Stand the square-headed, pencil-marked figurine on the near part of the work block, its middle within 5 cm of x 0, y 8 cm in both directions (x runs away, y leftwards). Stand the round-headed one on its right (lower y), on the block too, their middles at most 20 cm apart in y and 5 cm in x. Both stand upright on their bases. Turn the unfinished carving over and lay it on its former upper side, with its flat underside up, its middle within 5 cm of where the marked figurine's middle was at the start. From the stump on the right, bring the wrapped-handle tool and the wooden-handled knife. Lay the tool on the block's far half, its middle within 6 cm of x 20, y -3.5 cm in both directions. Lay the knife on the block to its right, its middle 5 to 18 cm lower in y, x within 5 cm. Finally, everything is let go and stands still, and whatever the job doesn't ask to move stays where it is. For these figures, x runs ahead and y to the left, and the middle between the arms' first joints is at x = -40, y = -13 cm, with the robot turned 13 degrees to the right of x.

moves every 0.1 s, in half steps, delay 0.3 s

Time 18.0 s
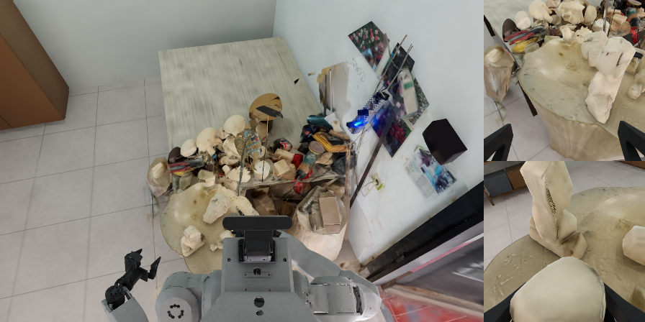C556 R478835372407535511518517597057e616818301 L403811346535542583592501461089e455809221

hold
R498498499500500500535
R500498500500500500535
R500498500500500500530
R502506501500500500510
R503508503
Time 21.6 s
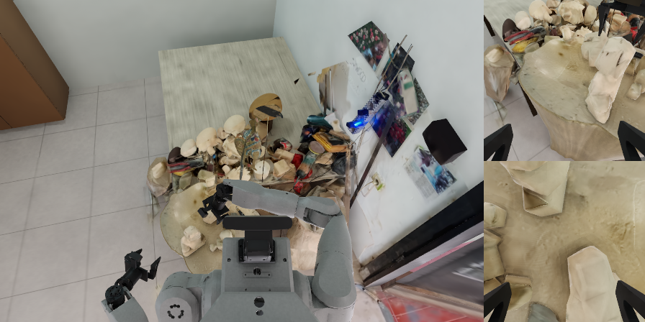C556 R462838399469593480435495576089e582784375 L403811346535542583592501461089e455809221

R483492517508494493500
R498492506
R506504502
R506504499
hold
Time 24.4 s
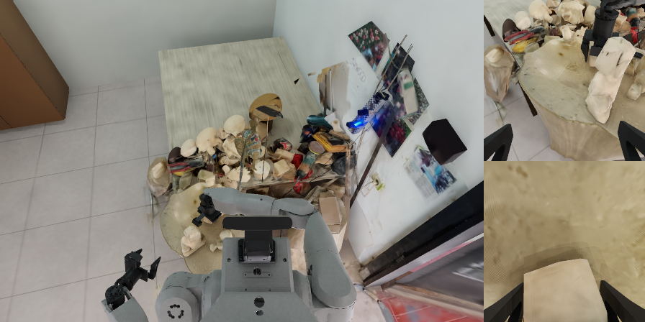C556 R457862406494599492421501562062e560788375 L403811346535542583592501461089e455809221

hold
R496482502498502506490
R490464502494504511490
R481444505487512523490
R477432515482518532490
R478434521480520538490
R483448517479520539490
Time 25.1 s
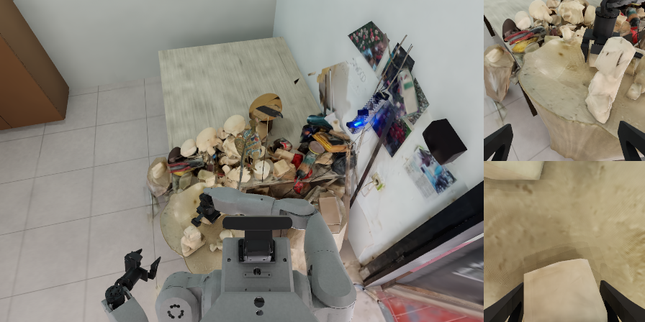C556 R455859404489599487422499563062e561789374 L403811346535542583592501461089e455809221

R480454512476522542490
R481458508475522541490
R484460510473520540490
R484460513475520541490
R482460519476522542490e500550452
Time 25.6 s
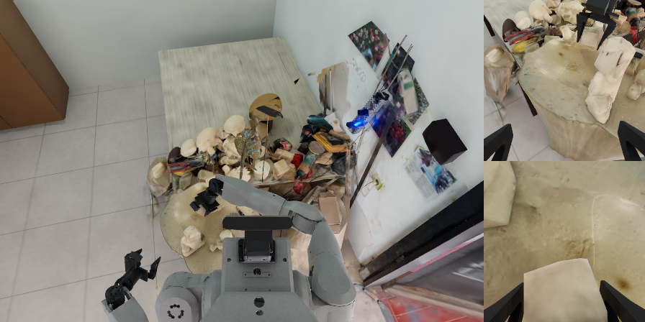C556 R447842409449582475439486578062e568796369 L403811346535542583592501461089e455809221

R488464518476520542490e496550448
R487472513473520543490
R485474509473520543490
R486472512473520543490
R487474513473520543490
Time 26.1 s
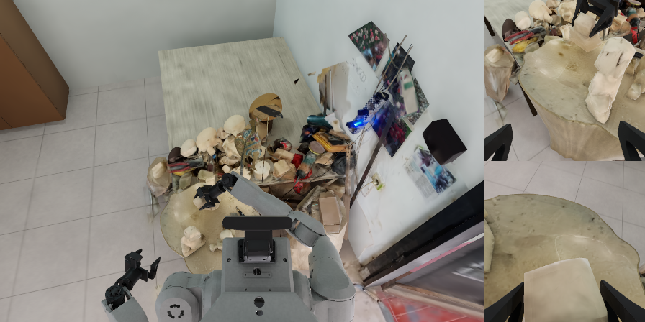C556 R443832414419551472460485591062e568806358 L403811346535542583592501461089e455809221

R489474517475520544490
R490480515475518544490
R492496509478516537490
R492504509483514530490
R496508505488508521490
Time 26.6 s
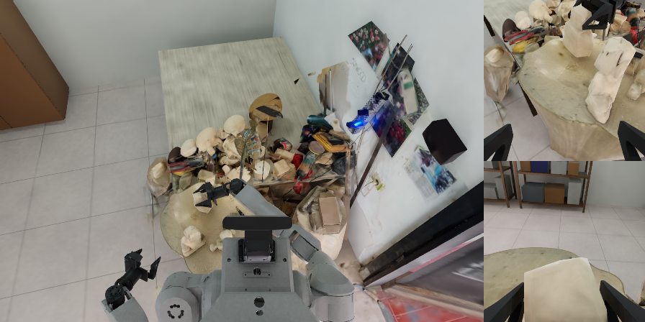C556 R440827418402512481481496598062e564816346 L403811346535542583592501461089e455809221

R498510506493506515490
R499506507498504509490
R501502506
R500498503
R500498503
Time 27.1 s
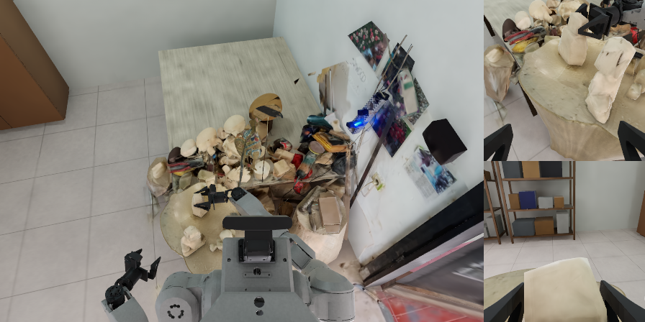C556 R439831419401495489489502599062e558819339 L403811346535542583592501461089e455809221

R502496504
R500496503
R500496503
R500496503
R503496503
R503496503
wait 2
R502498501500500500527
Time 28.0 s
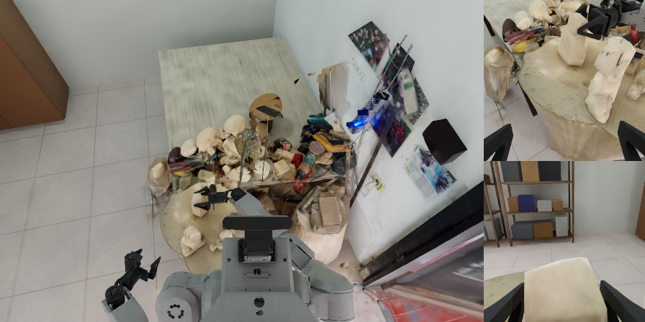C556 R439831419401494489489502599062e557820339 L403811346535542583592501461089e455809221

R502500501500500500527
R502500501500500500524
R500504497500500497506
R500506497
R500504497
R498504499
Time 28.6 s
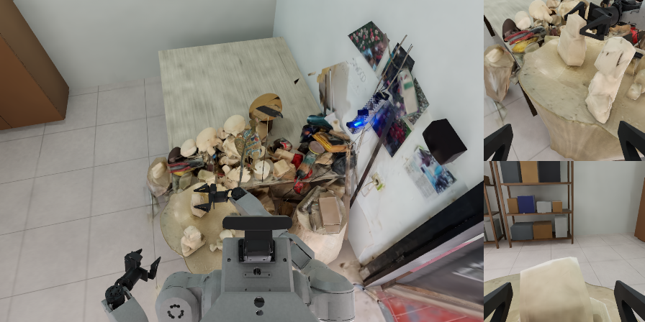C556 R439830420401493489489502599087e557819340 L403811346535542583592501461089e455809221

R500504500500500490500
R503504500502498481500
R506500499503498467500
R509496508505500455500
R512492507508498448500
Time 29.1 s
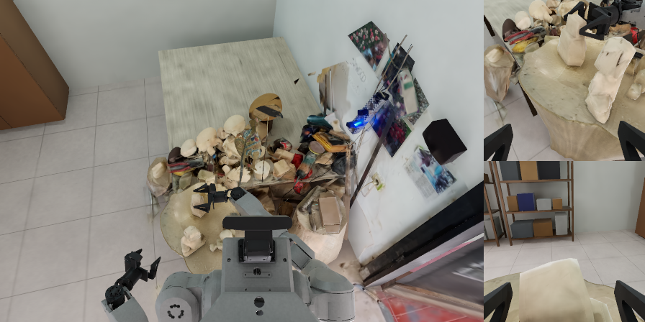C556 R438830419401497489489503599087e558819340 L403811346535542583592501461089e455809221

R509494508508498445500
R508492506508498445500
R507492508508496445500
R505492507509496443500
R504490511509498443500
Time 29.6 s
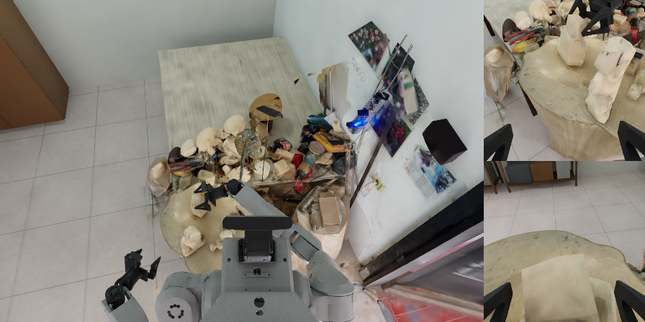C556 R440832419409540487488505599087e566813349 L403811346535542583592501461089e455809221

R502490510510498446500
R497490507510496446500
R492490507507496449500
R494490511509498451500
R493488512508498461500
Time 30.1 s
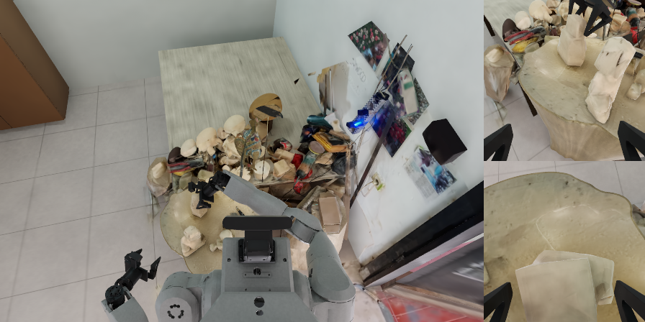C556 R442834419441580488489506599087e564799365 L403811346535542583592501461089e455809221

R487484510508496478500
R497490510504502483500e424562442
R503502503501504483500e427580428
R505518491498506483500e430574431
R504526483497504485500e449552449
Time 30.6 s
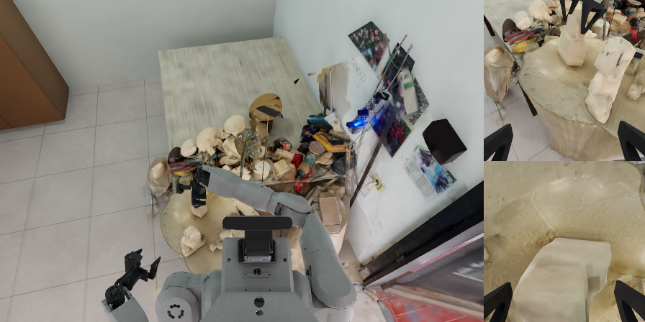C556 R440831421471596493486503599087e552787375 L403811346535542583592501461089e455809221

R493516479496502492500e465530470
R488506486
R494498498
R501498506
R502498504
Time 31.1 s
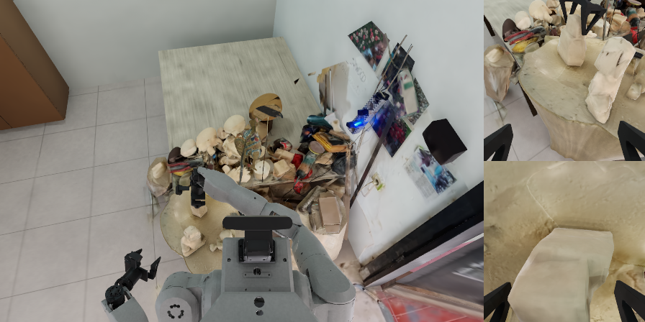C556 R441834419479598493488505599087e544795367 L403811346535542583592501461089e455809221

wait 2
R498500499
R495500493502500501500
R493500492504502501500
R492500491
R488506483499498502460
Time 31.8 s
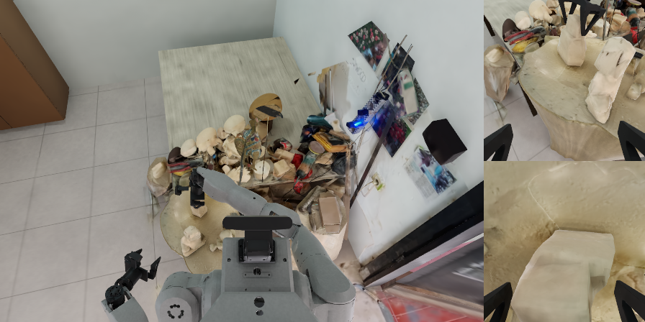C556 R441834419479598493489505599087e543795367 L403811346535542583592501461089e455809221

R490504484499498502460
R497500495500500500460
R498502496500500500460
R497500497500498500460
R497498497500498500460
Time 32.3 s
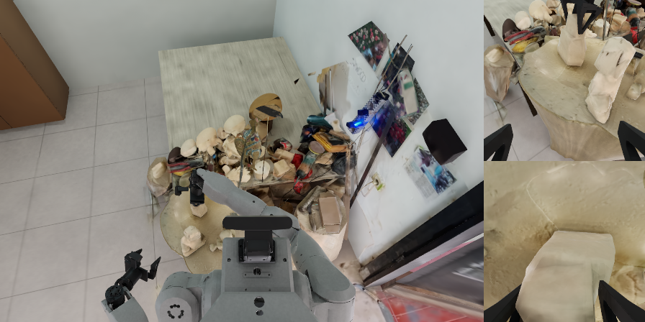C556 R441834419479598495490503599060e542798364 L403811346535542583592501461089e455809221

hold
hold
hold
hold
hold
hold
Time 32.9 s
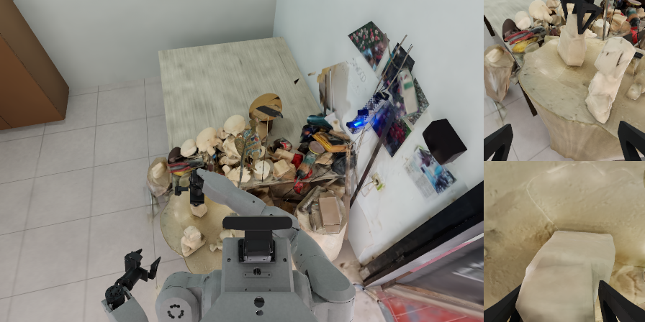C556 R441834419479598495490503599060e542798364 L403811346535542583592501461089e455809221

R499484502499500504490
R496466502497500507490
R493460502493498515490
R492460509492496522490
R491474511488496531490e511510493
R488488506483496537490e511518486
R493494505482496532490
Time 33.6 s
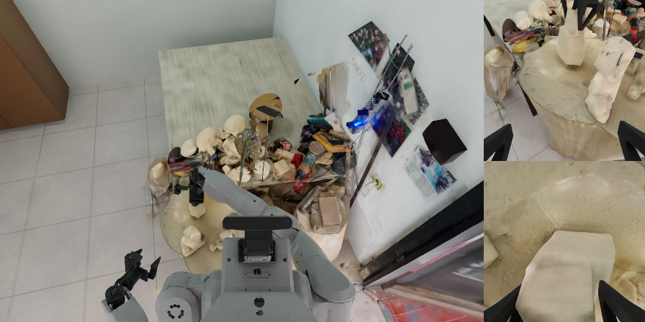C556 R439829418472596490488506599060e542798363 L403811346535542583592501461089e455809221

R497500507486498527490
R496502502489498520490
R491494498493498515490e509500502
R491490498497498507490e510494510
R502488504
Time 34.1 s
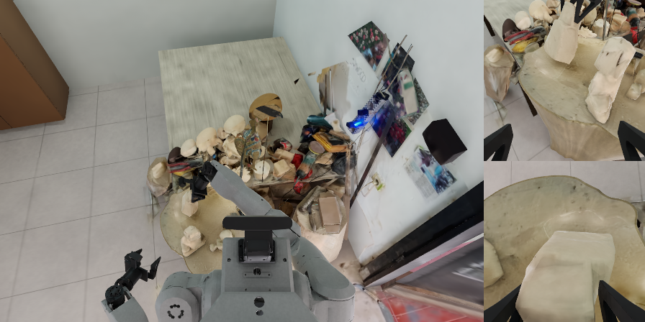C556 R437827420449583479482514597060e543802360 L403811346535542583592501461089e455809221

R505492509
R504494508
R503494505
R502494504
R500494503
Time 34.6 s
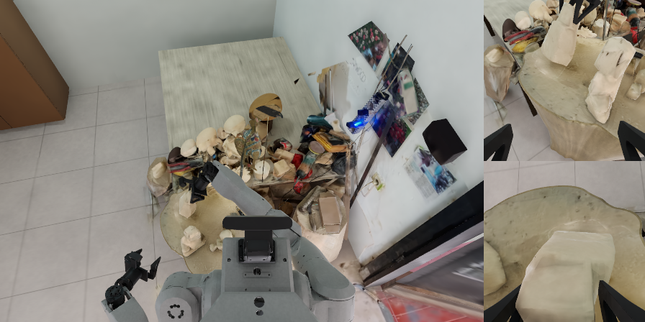C556 R436826419445580476480516597060e543802360 L403811346535542583592501461089e455809221

R500496500
hold
Re519488518
Re538474536
R505498504e548462546
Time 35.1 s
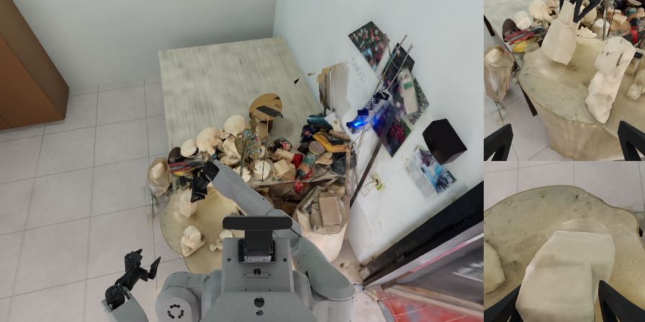C556 R436826420445580476480515597060e544801361 L403811346535542583592501461089e455809221

R510496513e548456549
R508502512e551448551
R506506502e550442553
R504506501
R506504505
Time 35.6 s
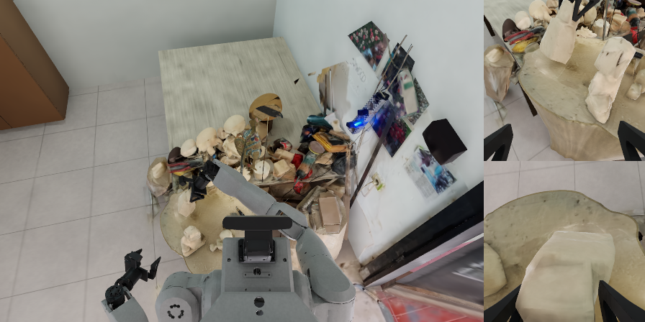C556 R435825420444579476480515597060e551796367 L403811346535542583592501461089e455809221

R505508504
R501512496
R502508494
hold
R499496502
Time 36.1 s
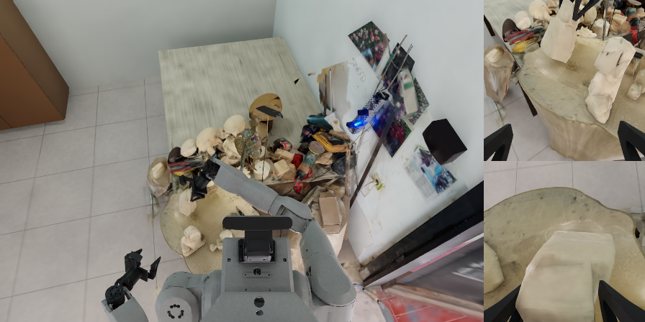C556 R436826420445580476480515597060e555790373 L403811346535542583592501461089e455809221

hold
R498502496
R498502496
hold
hold
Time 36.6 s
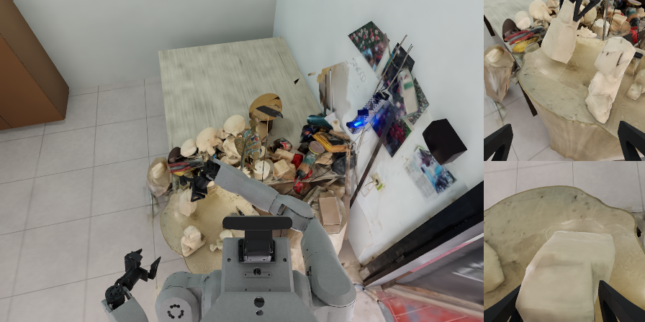C556 R436825421445580476480515597060e556789373 L403811346535542583592501461089e455809221

hold
R496502502495498509490
R493502502492498517490
R488506503486496530490
R483516502482496539490
R477520500478494544490
R477528497476494542490
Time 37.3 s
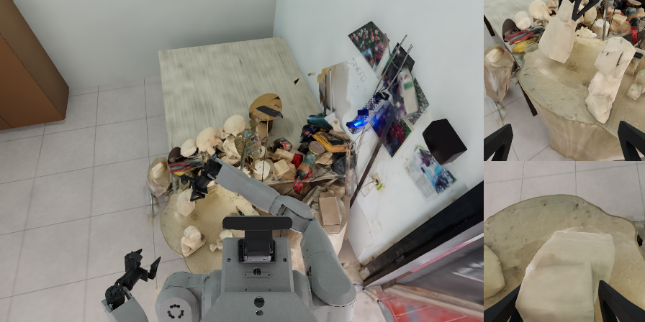C556 R435824422436572472476516596060e555792371 L403811346535542583592501461089e455809221

R473530496476492542490
R468528495479492542490
R468528498484496536490
R473532496486496527490e437486496
R484536497492496514490e452480502
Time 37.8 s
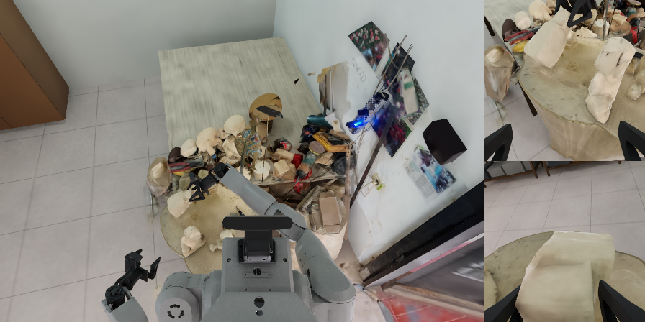C556 R430831423417536457464523590060e546797365 L403811346535542583592501461089e455809221

R495534503498498506490
R509528508503498497490
R521534506505498491490
R531542507507498488490
R536550506507498485490
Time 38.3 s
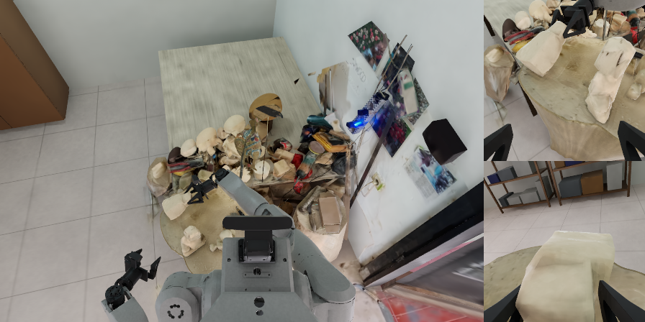C556 R428837423414521453458523588060e536795364 L403811346535542583592501461089e455809221

R539558506505498484490
R537560504505498484490
R533558501507498482490e514496508
R528554497507496485490e512496507
R524544499506496487460
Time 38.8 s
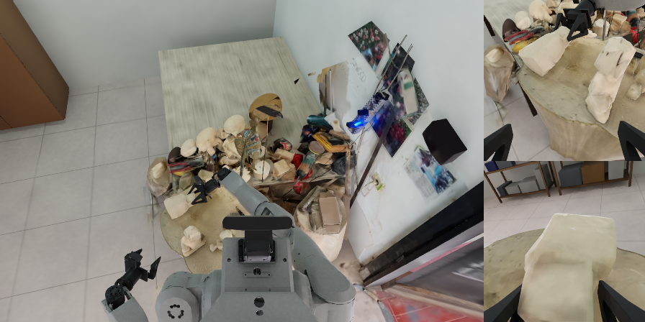C556 R433843425417529452457522588059e537794366 L403811346535542583592501461089e455809221

R517532498503498490460
R509524495503498493460
R508520493502498494460
R508516493
R507514495
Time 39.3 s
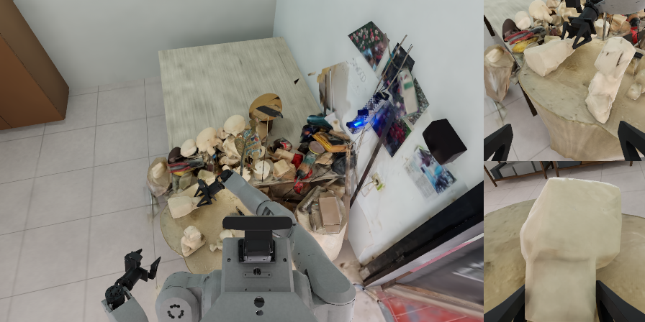C556 R438852425420538453459523588055e538793367 L403811346535542583592501461089e455809221

R505514494
R505514494
R505512497
R504510495
R504510495
R503508497
R500506497
R500504497
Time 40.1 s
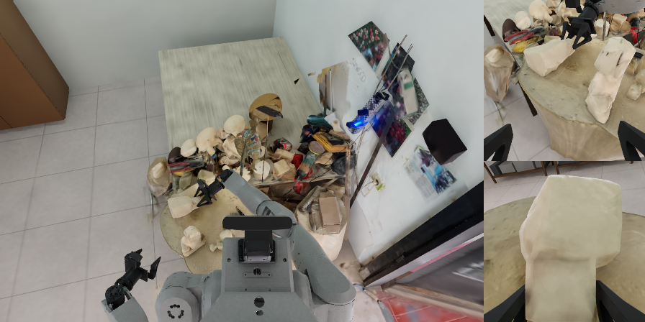C556 R438852425421540453458522588054e538793367 L403811346535542583592501461089e455809221

hold
hold
hold
hold
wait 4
R499496502
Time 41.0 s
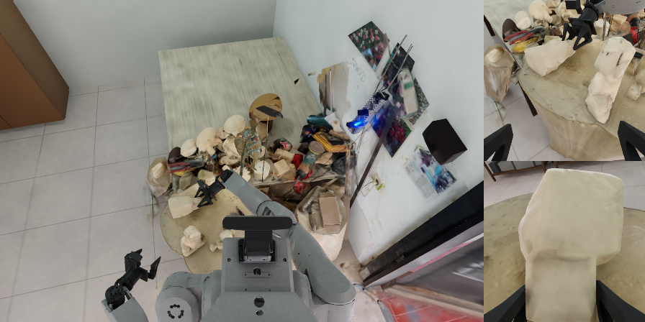C556 R438853425421540453459522588054e539793367 L403811346535542583592501461089e455809221

R497494503
R499494502
R497494503499500502532
R500496503499500502532
R497494503500500503529
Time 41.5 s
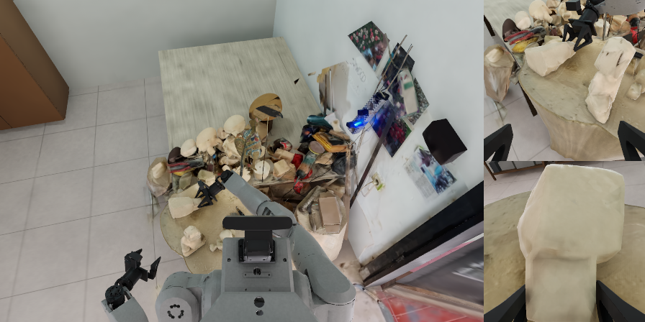C556 R439854425422541453459523588054e539793367 L403811346535542583592501461089e455809221

R499494504502502501509
R502496504
R500498503
R505504504
R503490505503498493500
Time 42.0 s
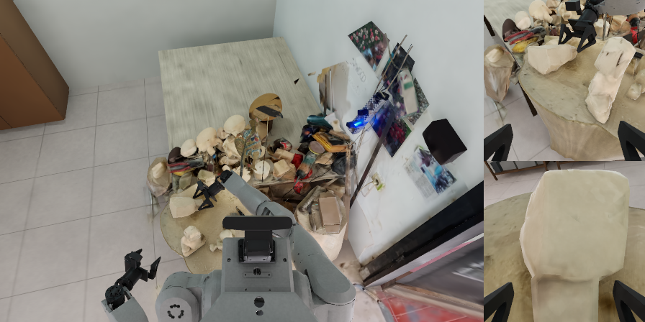C556 R438853424422540452458522588085e538793367 L403811346535542583592501461089e455809221

R502476507507496485500
R504458514512494476500
R507440523517492470500
R507438526518492471500
R504442524516494477500
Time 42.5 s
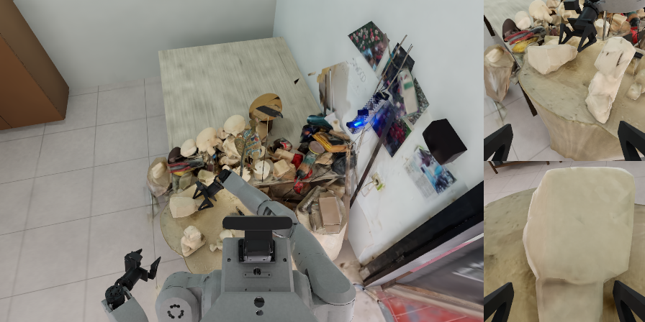C556 R438851424428549451458525587085e541791369 L403811346535542583592501461089e455809221

R510458513511502483500
R517468504507508488500
R538476497502520494500
R549474496501530498500
R566480491500534500464e623538478
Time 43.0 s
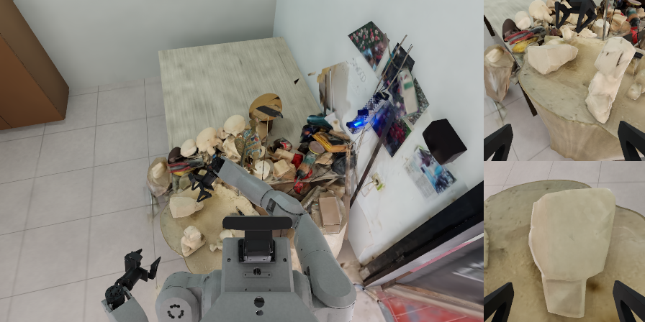C556 R439837428439567457461522589085e550786375 L403811346535542583592501461089e455809221

R563490489498526499464e600530478
R577484487501534498478
R601484486504546501500
R628488472505548504500e648566406
R658516473504550501500e655564386
